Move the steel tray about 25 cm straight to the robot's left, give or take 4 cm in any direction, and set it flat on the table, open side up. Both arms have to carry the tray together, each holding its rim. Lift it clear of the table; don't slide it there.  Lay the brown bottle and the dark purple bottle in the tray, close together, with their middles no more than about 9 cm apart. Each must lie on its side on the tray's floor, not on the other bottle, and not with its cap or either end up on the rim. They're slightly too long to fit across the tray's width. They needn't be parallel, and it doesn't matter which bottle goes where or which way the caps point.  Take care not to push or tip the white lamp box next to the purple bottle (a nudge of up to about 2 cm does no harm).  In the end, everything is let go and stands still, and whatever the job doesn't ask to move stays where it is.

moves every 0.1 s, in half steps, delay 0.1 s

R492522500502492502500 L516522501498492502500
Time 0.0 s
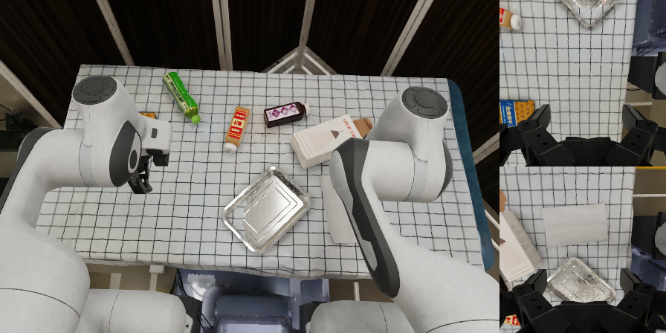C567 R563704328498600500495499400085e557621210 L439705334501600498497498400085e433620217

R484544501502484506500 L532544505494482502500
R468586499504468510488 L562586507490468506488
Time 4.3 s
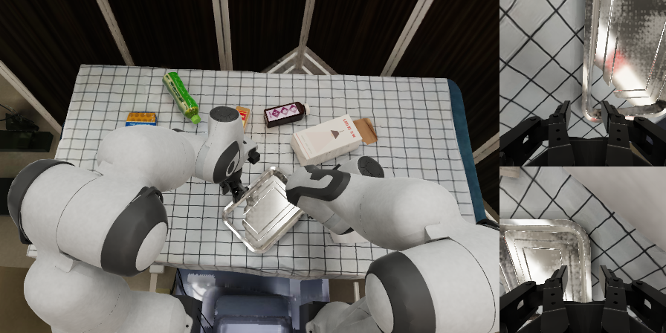C567 R539766328471596502564521427039e559614262 L483765339500596473571481432038e444620285

R490566498 L501568474
R492562504498498494500 L499562474
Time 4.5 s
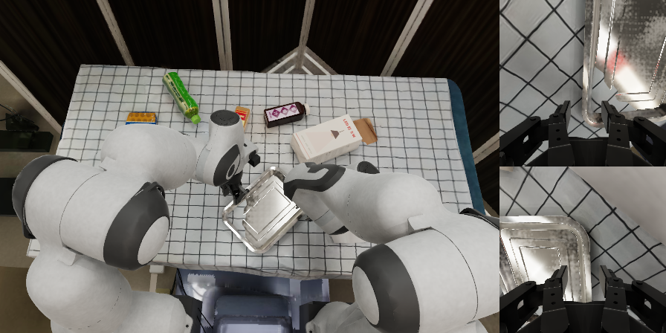C567 R538769327470595502564522426039e555615265 L484769338500596473571481432038e445621288

R492554506498498494500 L497552480
R492536506498498496461 L495532486498500500462
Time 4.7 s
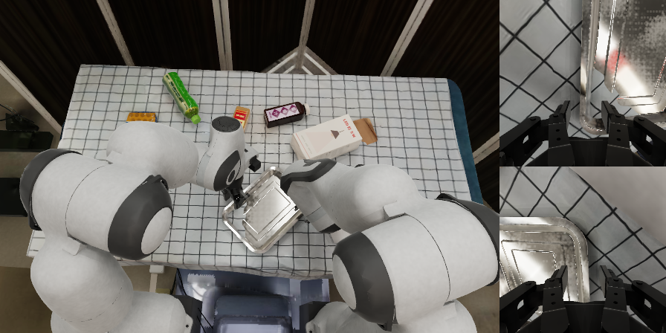C567 R538773327471596502564521426039e550616270 L484774337500596472571480432038e445622291

R492522504498498498461 L496518492500500500462
R492510502498500500465 L494508496500500500465
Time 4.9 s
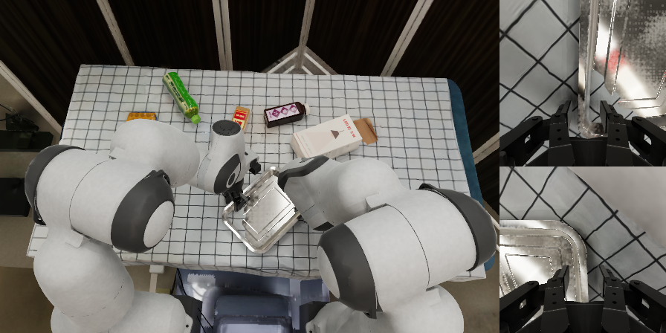C567 R538776327472596501565520426030e546618274 L484776336500596472571480432030e445623293

R492502500500500502475 L494504498502500502474
R490500498498500502484 L494502498500500502483
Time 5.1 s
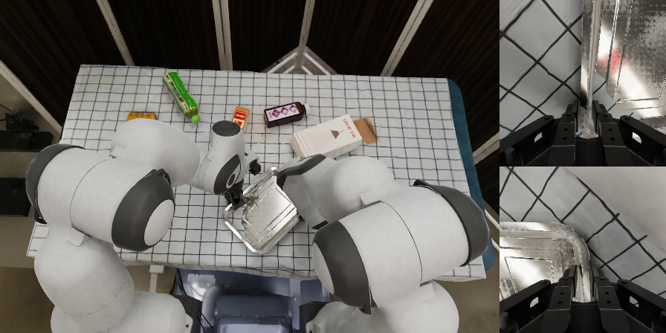C567 R538777328473596501565520427016e545618275 L484777336500596472571480432016e445624293

R490500496498502502485 L496502496500500502486
R492500496498502502485 L496502496500500500486
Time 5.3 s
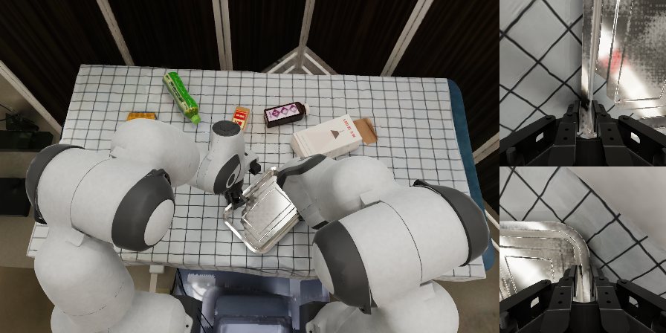C567 R538777328473596502566520427015e545618275 L484777336500596472570480432014e445624293

R490500496 L496502496500500500486
R490500496 L496502496
R490500496 L496502496
R490500496 L496502496
R490500496 L496502496
R492484496 L496486496
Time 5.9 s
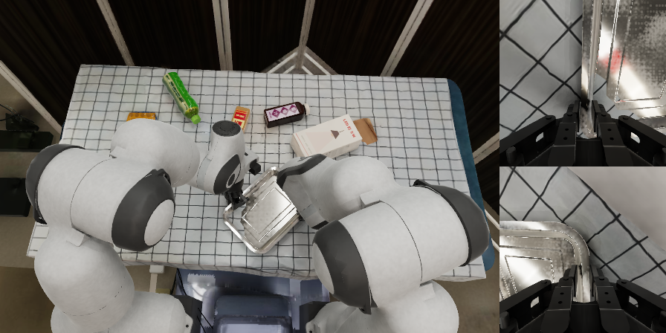C567 R538777328473596502566520428015e545618275 L484777336500596472570480432014e445624293

R492468496 L496470496
R488446497 L492448496
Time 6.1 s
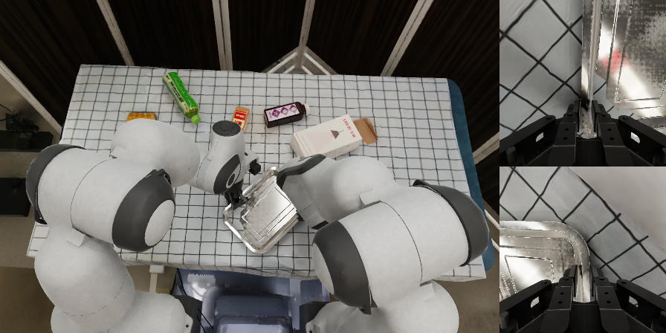C567 R538777328473596501566520428015e545618274 L484776336500596472570480431014e445624293

R486426497 L490428494
R472422495500504504490 L476424495
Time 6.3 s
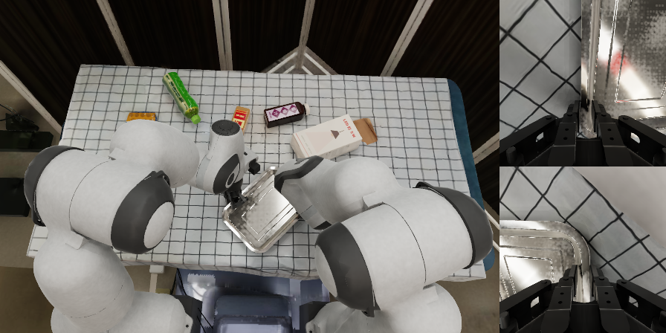C567 R537775328475597500567517428015e547618273 L483775336500596472570480431014e445623291

R460424492502506508490 L464426494
R465442490502508508490 L470444491
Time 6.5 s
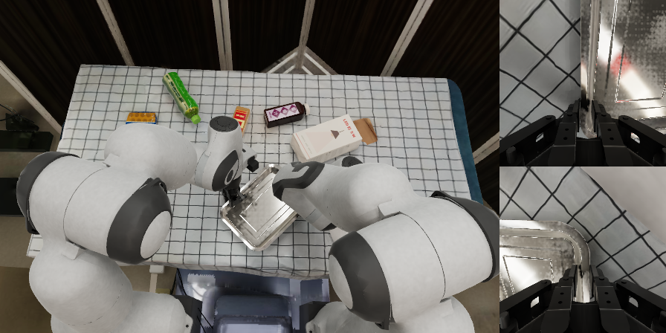C567 R535771329475597499568517428015e551616269 L482771337499596472570481431014e445621288

R475460487502506506490 L479462489
R487474487500506504490 L491476488
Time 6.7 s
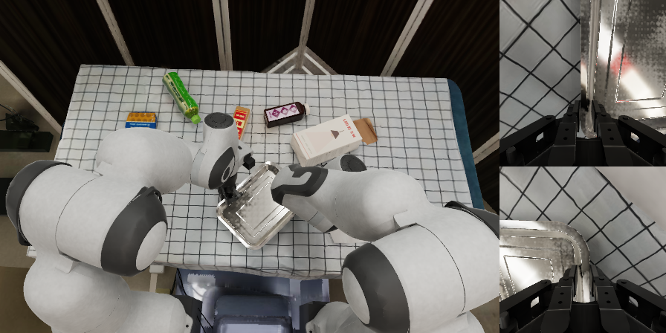C567 R533768329474596500567518428015e554615265 L479767337499596473570481431014e444619284

R493482486 L497484488
R498484490 L500488492
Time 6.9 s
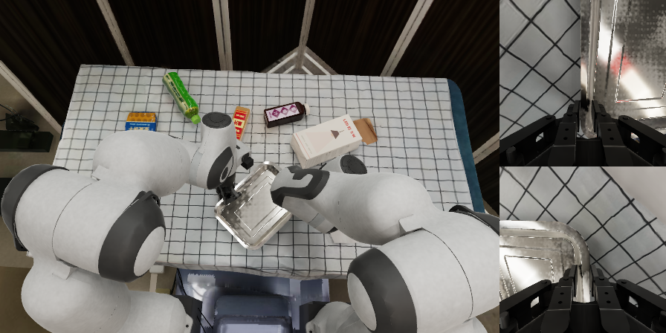C567 R532767329473596500567519428015e555614264 L479766337499596473570481431014e444618282

R498484492 L502490494
R498484492 L502490494
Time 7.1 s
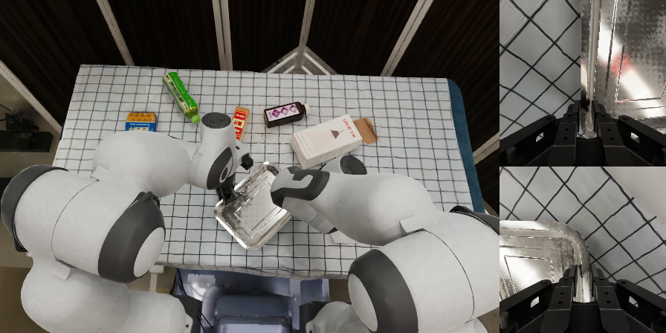C567 R532767329473596500567519428015e555614264 L478766336499596473570481431014e444618282

R498484492 L502490494
R498484492 L502490494
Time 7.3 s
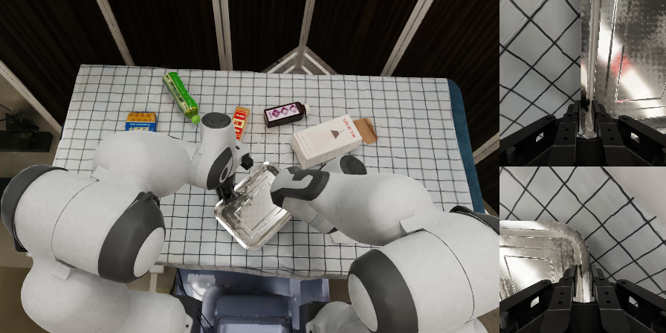C567 R532767329473596500567519428015e555614264 L478766336499596473570481431014e444618282

R498484492 L502490494
R498484492 L502488494
R498486494 L502490496
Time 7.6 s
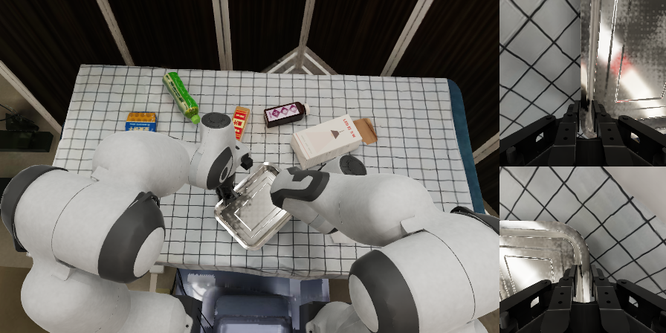C567 R532767328473596500567518428015e555614264 L478766336499596472570481431014e443618282

R500488496 L504490498
R500492498 L504494498
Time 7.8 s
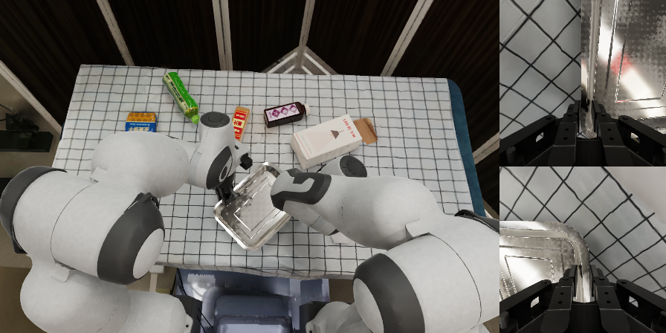C567 R532766328473596500566519427015e556614262 L478765336500596472570480431014e443618281

R502496500 L504496498
L504498500
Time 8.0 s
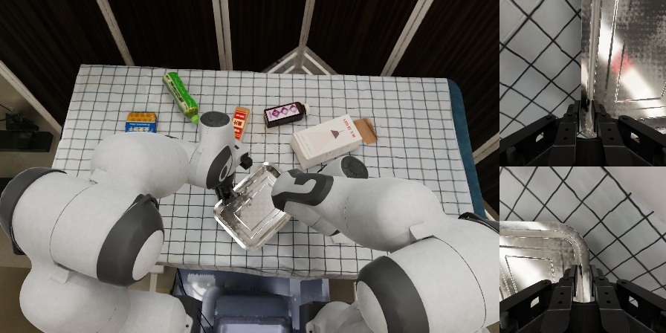C567 R532765328472596500565519427015e557614262 L478765336500596472569480431014e443618281

L504498500
L504498500
L504498500
L504498500
L504498500
L504498500
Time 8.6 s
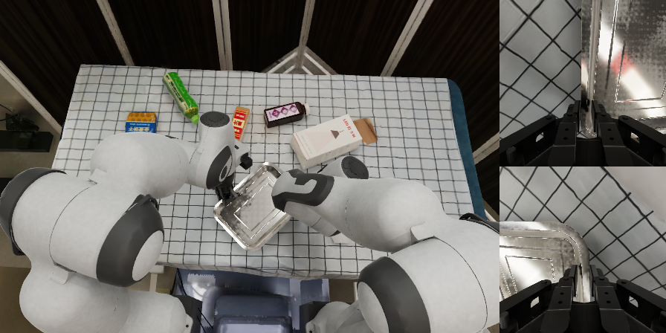C567 R532765327472596501565519427015e557614261 L478765336500596472570480431014e443618281

hold
hold
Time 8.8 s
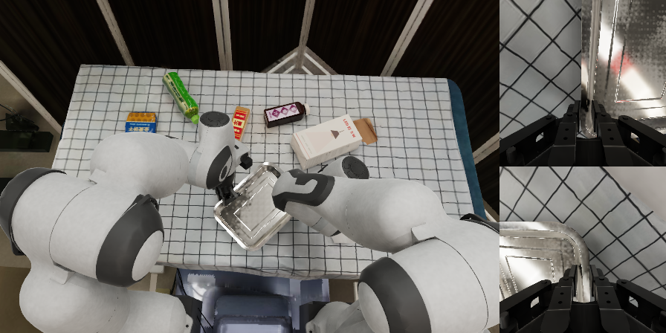C567 R532765328472596501565519426015e557614261 L478765336500596472570480431014e443618281

hold
hold
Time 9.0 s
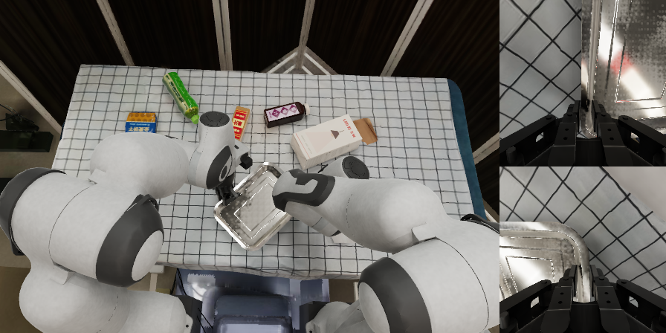C567 R532765328472596501565519426015e557614261 L478765336500596472570480431014e443618281

R482500501 L486500501
R464500502 L468500501
R426502503 L430500503
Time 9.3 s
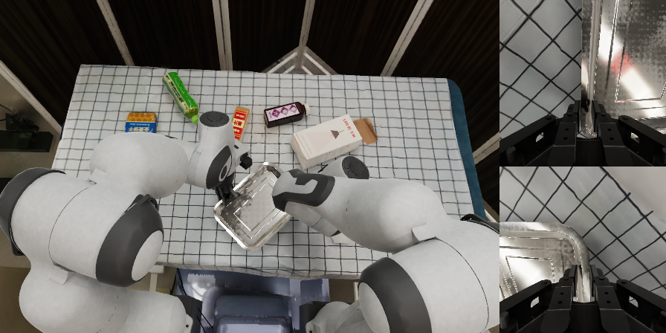C567 R531765327472596501565519426015e557614261 L478765336500596472570480432014e443618281

R392502505 L396502505
R360504508 L364502506
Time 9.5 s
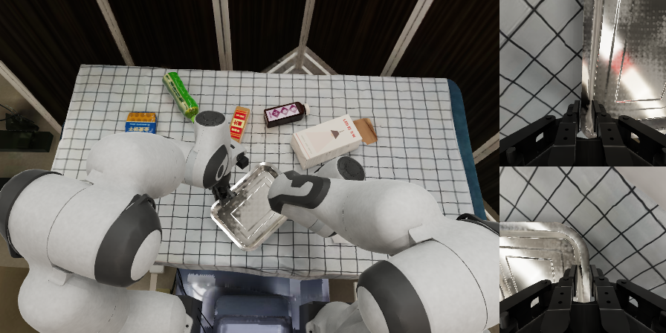C567 R528764327472596501564519426015e556614261 L474765336500596471571479432014e442617280

R342510511 L346504507
R334514512 L338506507
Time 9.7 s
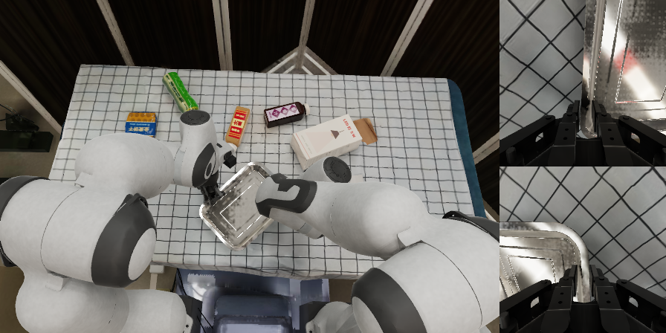C567 R518763328472596502564520426015e554614261 L465765336501596471571479433015e440617279

R334520512 L338506507
R336522511 L340506509502504504490
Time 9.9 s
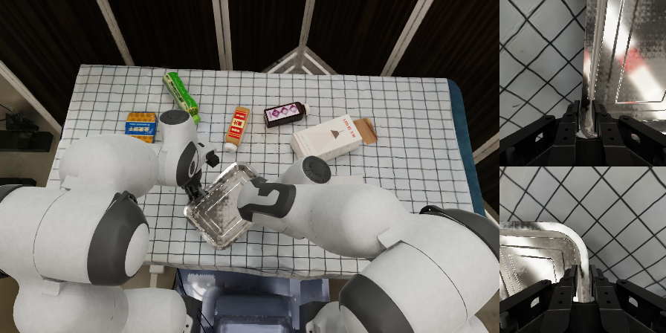C567 R507762328472596502564520426015e549614262 L453765336502596471572478434015e438616277

R338524511 L340506509502504504490
R354534513 L356516509502506502490
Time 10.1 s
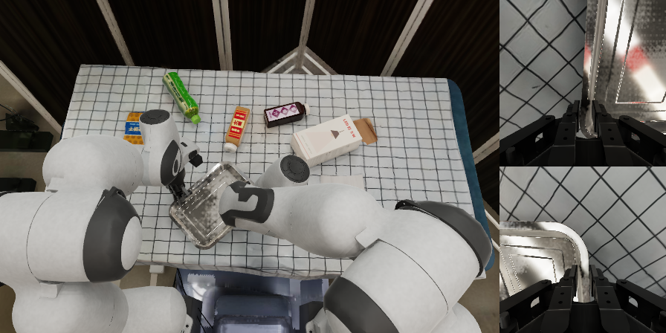C567 R495762328472596502564520426015e544616264 L442765337501596471572479434015e435616277

R368542512 L372524508502506502490
R402558510 L406540506502506502490
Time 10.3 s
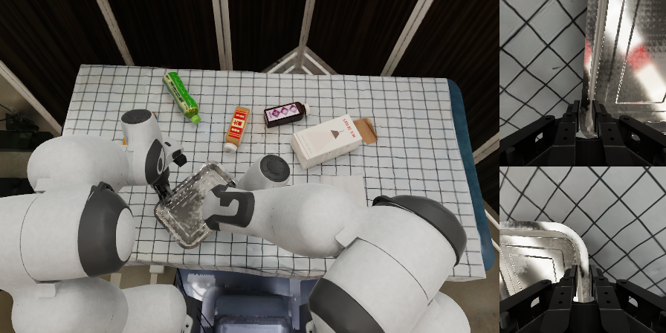C567 R485763329471596502564520426015e539617266 L431765337501596471572479434015e433616277

R430572511 L434556509502506502490
R458582510 L462566510502508500490
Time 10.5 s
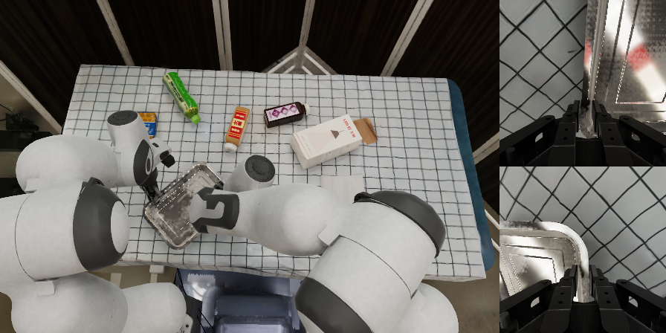C567 R478764329471596501564520426015e535619267 L424766337501596471573480435015e431616278

R474586511 L478570511502508500490
R483578513 L486564511502508500490
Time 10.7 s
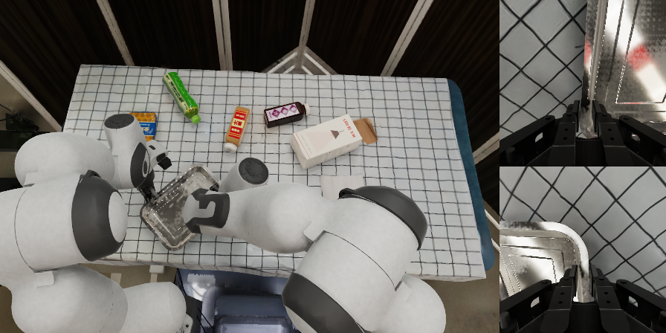C567 R476768328472596501564520426015e531621270 L422769337501596471573480434015e430617281

R485568515 L488556511502506500490
R485552515500498500519 L488540511500506500519
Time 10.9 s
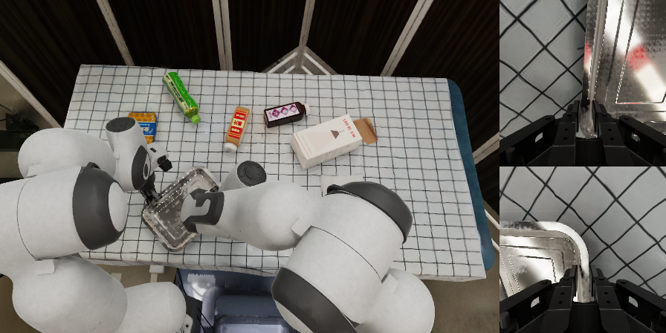C567 R476772328472596501564519426015e528623272 L422773337501596472572480434015e429619284

R485540515500496500519 L488528509500506502519
R485532515502498502519 L488520509500506502519
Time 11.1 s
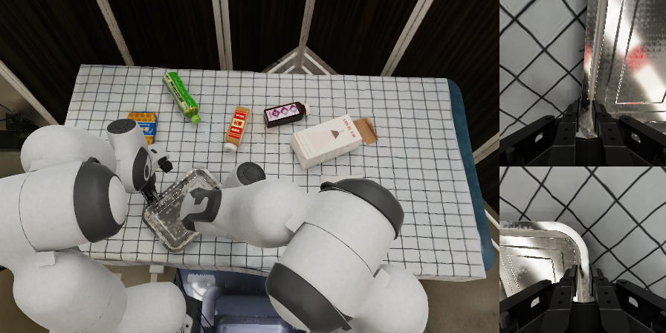C567 R475774328472596501564519425019e526624273 L422775337501596471572479434019e428620286

R488528511502494500511 L486516509502508502512
R494530506502492498500 L486516509502508502500
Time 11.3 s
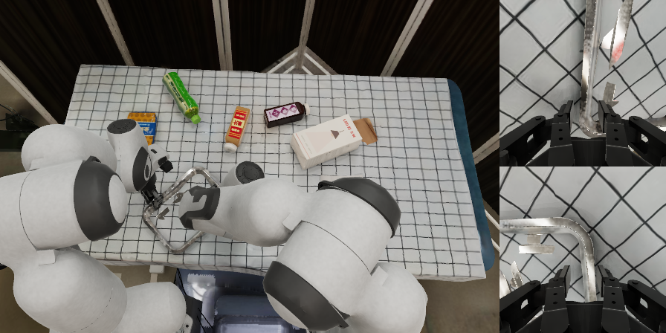C567 R474774329472596501562519424033e526624274 L422775337501596471573479435032e428620287

R500530504502490498500 L486516509502510502500
R502532502502490498500 L486516509502510502500
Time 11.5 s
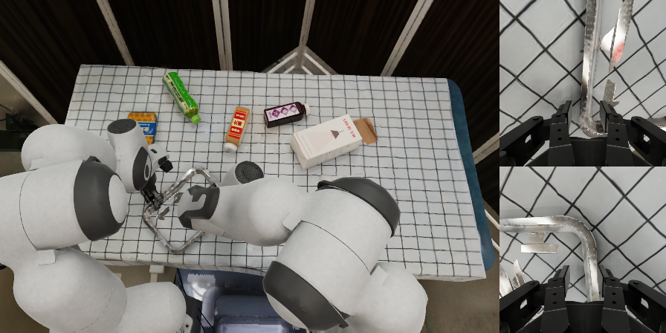C567 R473773330471596502562520424034e526624274 L422775337501596471573479435034e428620287

R502532502502490498500 L486516509502510502500
R502532502502490498500 L486516509502510502500
R502532504502490498500 L486516507502510502500
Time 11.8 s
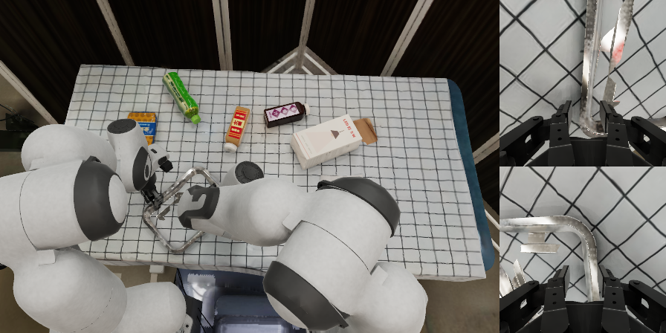C567 R473773329471596502561520424034e526624274 L422775337501596471573480435034e428620287

R502532504502490498500 L488516505500510502500
R502532504502490496500 L490514502500508500500
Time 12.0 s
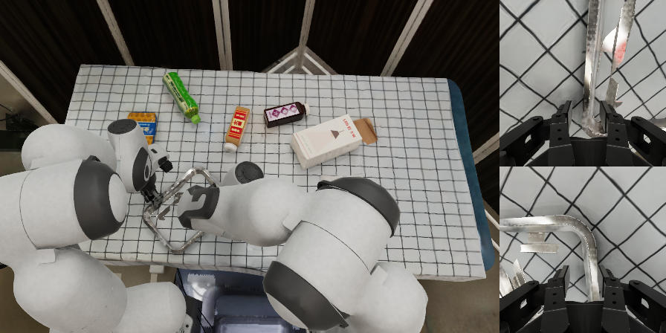C567 R473773329471596502561520424034e526624274 L422776337501596472573480434034e428620287

R510504504502490496500 L493484512500506500500
R518476503502490496500 L493456520
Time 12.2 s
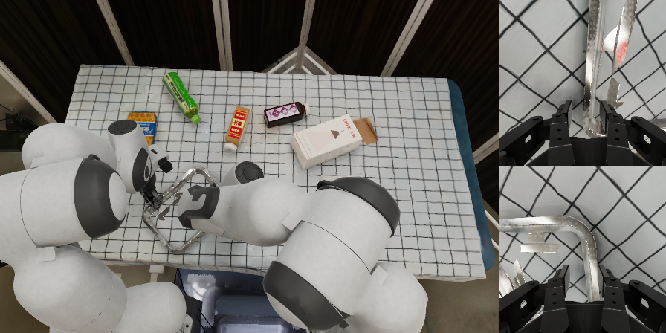C567 R473773329471596502561520423034e526624274 L421776337500596472572480434034e428620288

R532440505502490498500 L495420530
R546406500500490498500 L499390532498506500500
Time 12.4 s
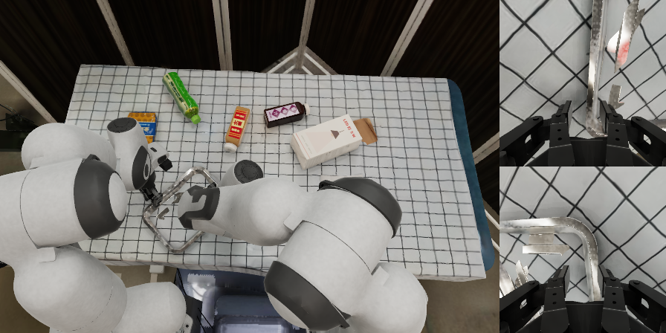C567 R474772331472596503561520424034e527624273 L421774339500596473572481434034e428620287

R581402514496496496506 L533386555500498502505
R611410529492504494506 L563394573502492502505
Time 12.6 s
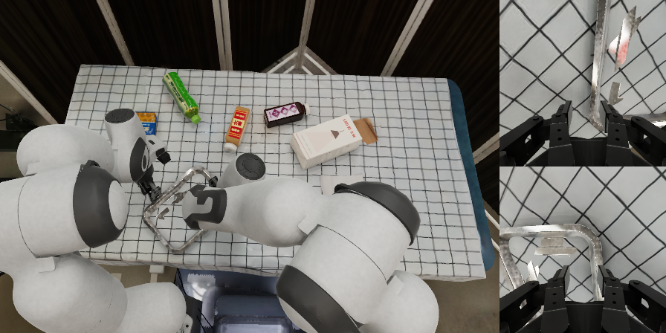C567 R476765334472596504561521424035e532621270 L421768343499596473573482434035e429618283

R640438552490510492511 L598428590502484504511
R655466569488514491507 L621460597502478506507
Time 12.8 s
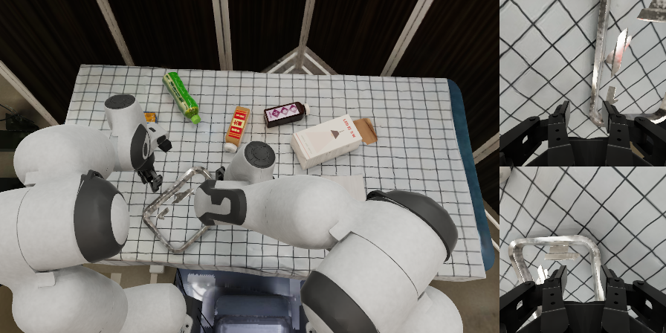C567 R483757338473596504559519421041e540617267 L425760349499597475575484435040e431617280

R660486583486516491512 L631486602500474508512
R656498589485516489507 L631502606498472508507
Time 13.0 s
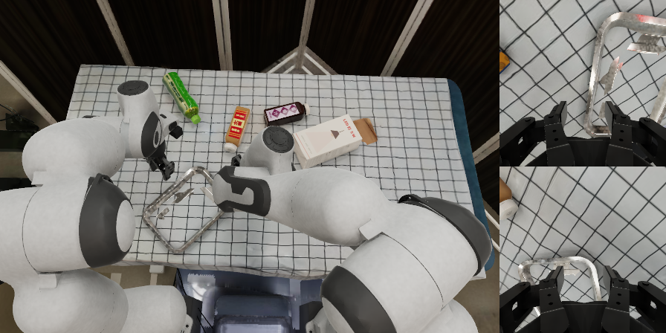C567 R495753344475597504553517417049e546616266 L434755357498597478579488439047e433617280

R649500597485516489511 L629510610498472508511
R643498604487516489507 L623512616498472508507
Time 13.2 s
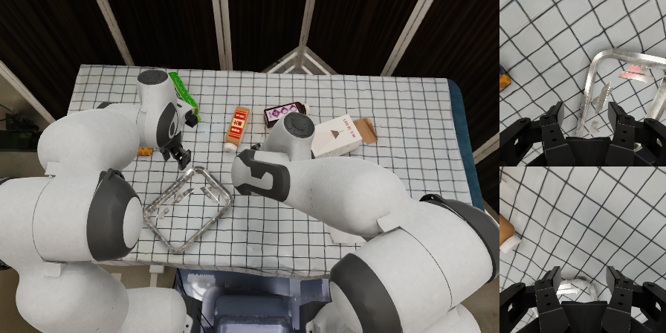C567 R507751351477597503547514413055e549615266 L444754364498598479583490445054e435619285

R641502610487516487512 L622512619498472508511
R643506614485516485507 L618510621498472510507
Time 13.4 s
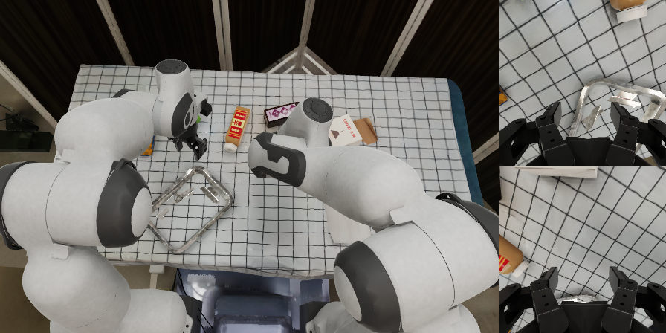C567 R518749358478598502541511409062e551616268 L454755373498598481587492452060e437622291

R639512612485514485510 L618510623499472512511
R633516610485512485506 L618510625499472512507
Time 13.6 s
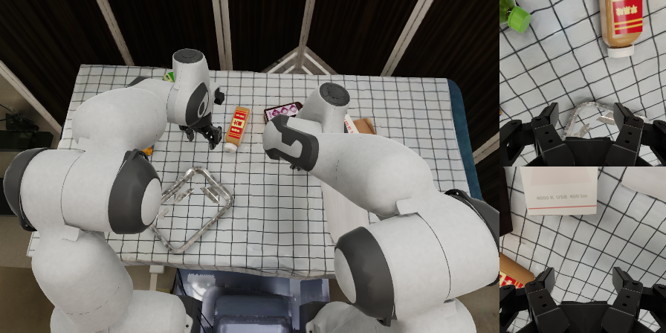C567 R528747366480598502534509406068e552616271 L464755381498598481591494459067e440625297

R604520589485506487508 L612524623499478512508
R579524568487502489500 L606538623498482510500
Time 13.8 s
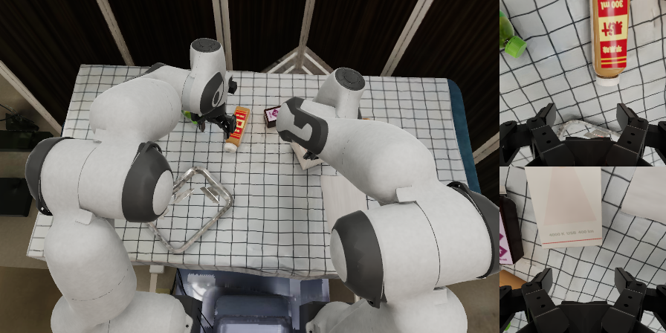C567 R538746374482598501528506404074e551618275 L473754389497598482594496466073e443630303

R544528542490496490500 L581548602496490508500
R521528523492492492500 L558552585496494508500
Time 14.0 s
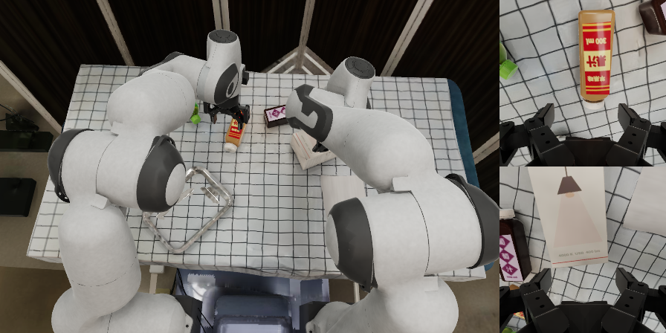C567 R544745378483599500525504403076e550619279 L482756396497598483595497470076e447636309

R509528512492490494500 L525540559496498506500
R506526506494488494500 L504524538496500506500
